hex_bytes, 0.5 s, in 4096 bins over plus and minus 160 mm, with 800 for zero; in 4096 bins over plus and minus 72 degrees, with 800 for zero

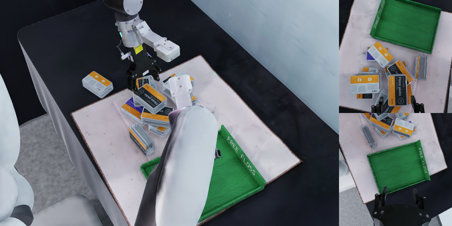R 61 726 438, 10 91 40, 98 -17 13, 64. L -62 804 731, 19 97 -18, -71 0 -71, 69. Camera 932, 0 79 61, 100 0 0

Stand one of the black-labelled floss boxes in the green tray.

9A08448B880692890A3E877980F9FA8008008000F9
